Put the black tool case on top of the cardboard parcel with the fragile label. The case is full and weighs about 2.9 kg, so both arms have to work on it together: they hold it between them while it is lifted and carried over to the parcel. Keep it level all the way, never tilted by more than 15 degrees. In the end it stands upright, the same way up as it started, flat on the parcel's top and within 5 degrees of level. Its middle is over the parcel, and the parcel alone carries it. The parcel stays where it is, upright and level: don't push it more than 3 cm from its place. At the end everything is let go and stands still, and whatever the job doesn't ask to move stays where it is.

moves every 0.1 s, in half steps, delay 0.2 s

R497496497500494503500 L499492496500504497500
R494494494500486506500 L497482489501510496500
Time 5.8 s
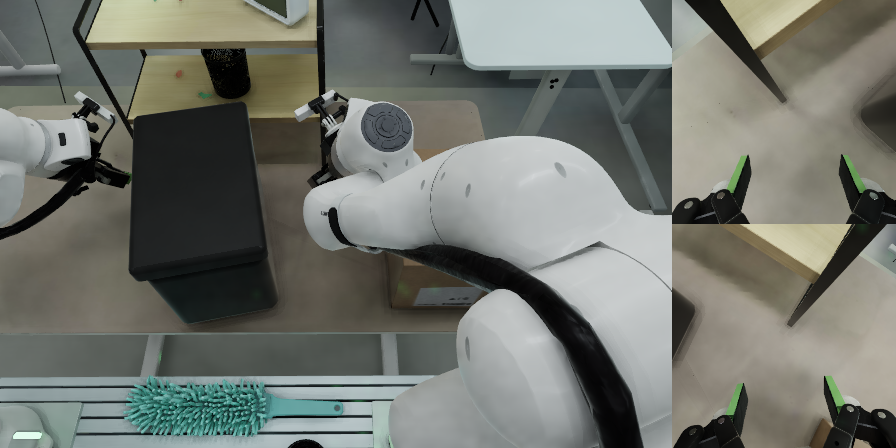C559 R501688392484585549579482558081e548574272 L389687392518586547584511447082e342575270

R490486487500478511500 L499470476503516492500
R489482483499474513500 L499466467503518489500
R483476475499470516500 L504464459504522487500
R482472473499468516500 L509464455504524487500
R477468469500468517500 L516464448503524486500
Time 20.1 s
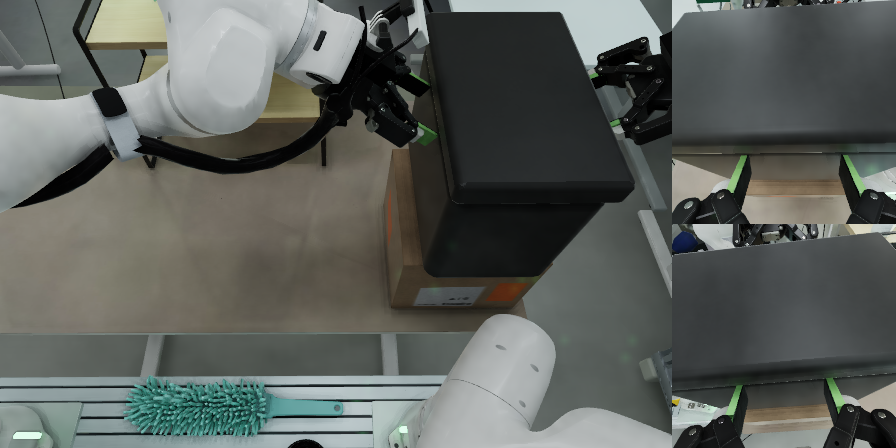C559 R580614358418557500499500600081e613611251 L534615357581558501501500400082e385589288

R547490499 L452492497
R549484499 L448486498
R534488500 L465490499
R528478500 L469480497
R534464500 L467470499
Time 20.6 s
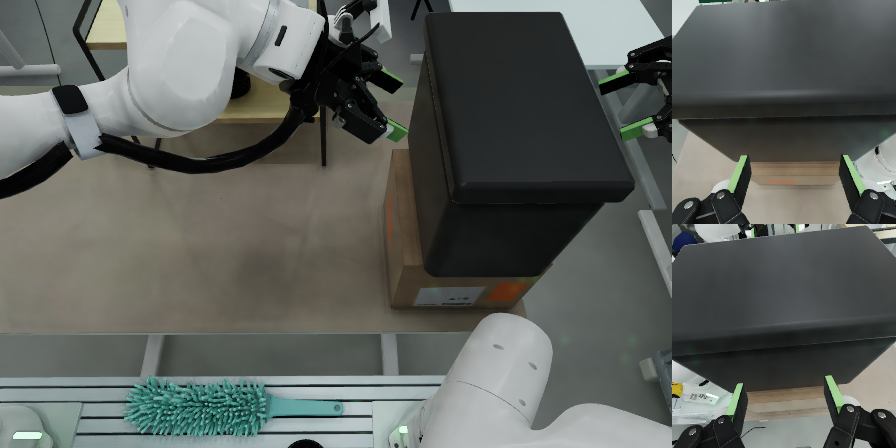C559 R590613358418557500499499600081e615612254 L523613357582557501501500400082e377584286

R537454497 L463456497
R524456499 L472460497
R507476501 L492484497
R501490499
hold
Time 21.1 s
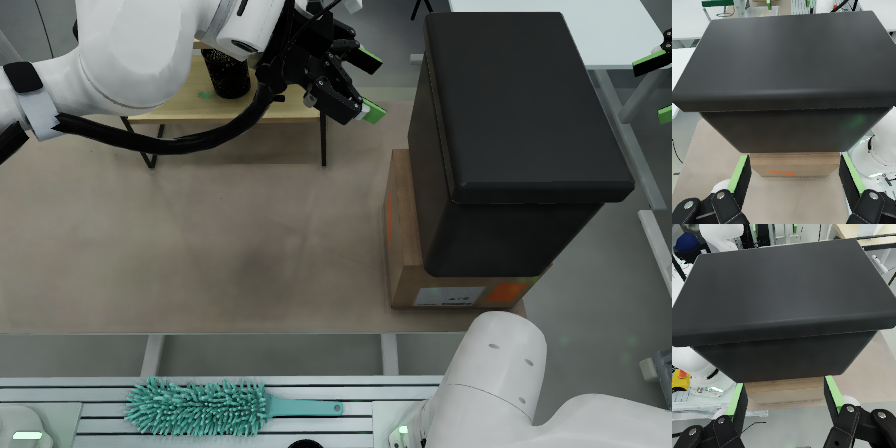C559 R596605358418557500499499600081e615610260 L517605357582557501501500400082e371581285

hold
hold
hold
hold
hold
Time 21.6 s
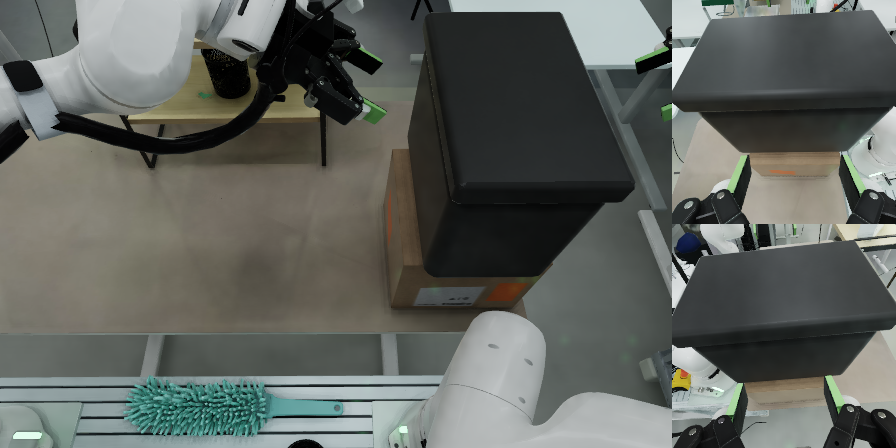C559 R597604358418557499499500600081e615610261 L517605357582558501501500400082e371581285

hold
hold
hold
hold
hold
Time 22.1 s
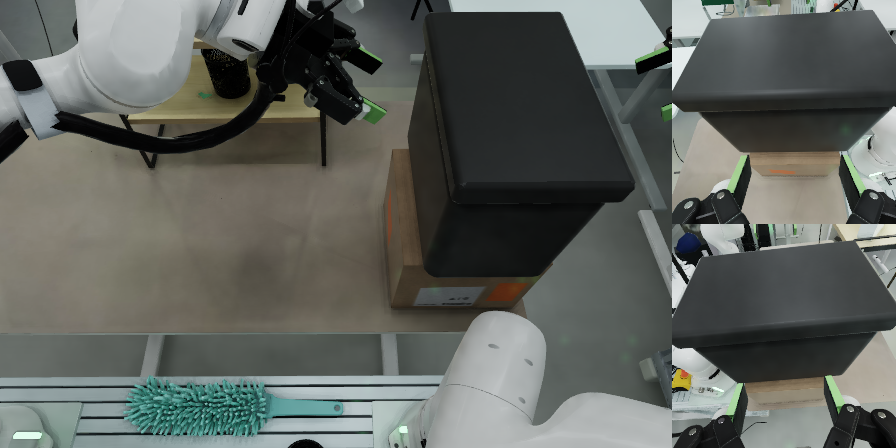C559 R596604358418557499499500600081e615610261 L517605357581558501501500400082e371581285

hold
hold
hold
hold
hold
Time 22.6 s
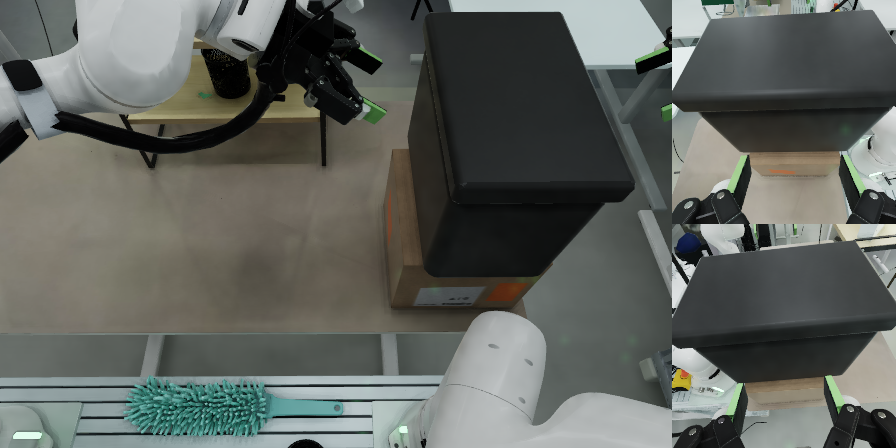C559 R596604358418557499499500600081e615610261 L517605357581558501501500400082e371581285

hold
hold
hold
hold
hold
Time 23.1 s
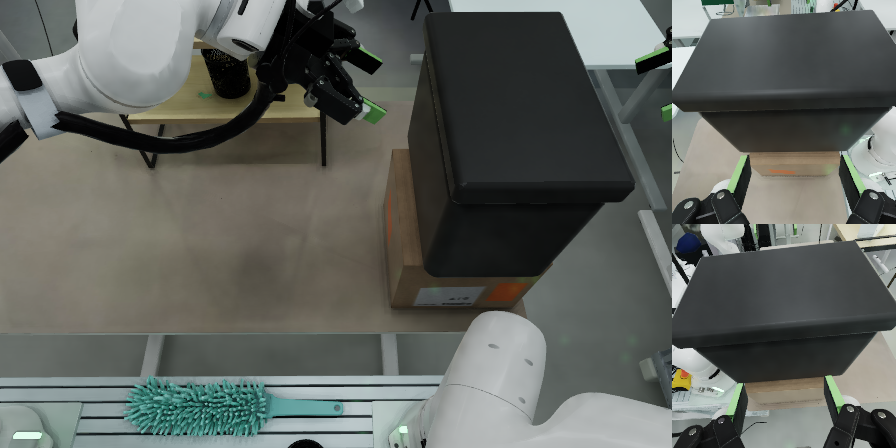C559 R596604358418557499499500600081e615610261 L517605357581558501501500400082e371581285

done
